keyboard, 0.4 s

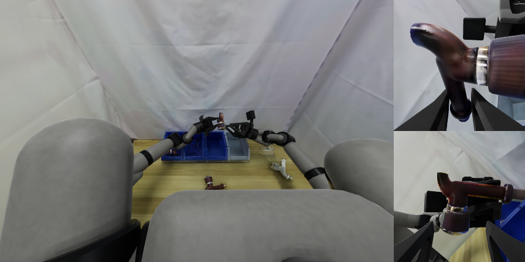R 155 397 410, -95 -27 16, -11 77 62, 56. L 113 404 459, 93 -9 35, 33 63 -71, 23. Base. Camera 617, 0 72 69, 100 1 0

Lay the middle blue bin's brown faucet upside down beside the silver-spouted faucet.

R> a11 r1 w1 k1 e2 l1 L> x23
